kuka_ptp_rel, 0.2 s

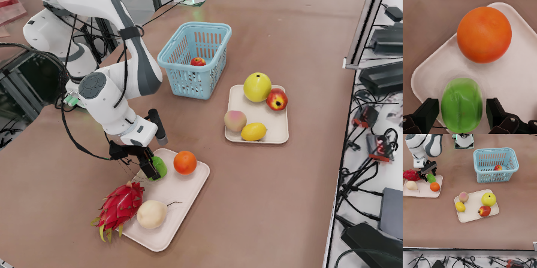R joints 2 22 -32 -132 39 149 -105, 463 -264 41, 12 8 -99, 69 -72 3, 67. Camera 860 -604 732, -34 56 -75, 91 40 -11

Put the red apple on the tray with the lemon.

PTP_REL {A1 0.20, A2 -0.31, A3 -0.26, A4 -0.11, A5 -0.33, A6 -0.17, A7 0.26}
